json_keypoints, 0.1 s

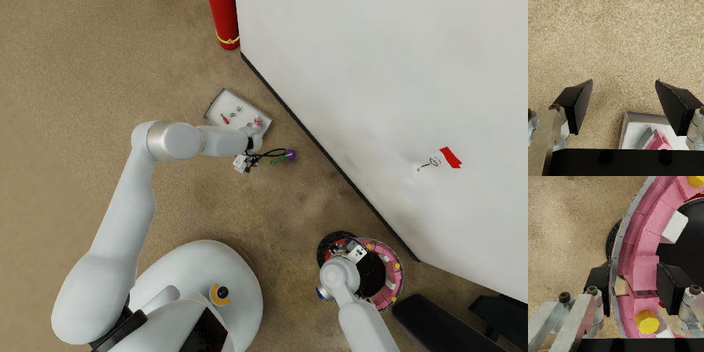R 467 -182 330, 26 -19 -95, 5 -98 21, 39. L 411 320 96, -16 -5 -99, -38 93 1, 65. Camera 382 164 1267, 4 5 -100, 76 -65 0
{"right": {"points": [434.9, -159.6, 443.2, 465.0, -152.9, 323.5, 468.2, -211.0, 335.8]}, "left": {"points": [429.3, 326.3, 214.7, 394.7, 359.6, 96.8, 426.6, 280.9, 95.8]}}

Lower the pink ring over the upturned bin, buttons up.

{"right": {"points": [444.0, -165.2, 446.3, 476.6, -170.0, 329.3, 477.2, -208.4, 337.6]}, "left": {"points": [429.5, 326.8, 214.9, 394.9, 361.2, 97.2, 426.8, 281.4, 95.9]}}
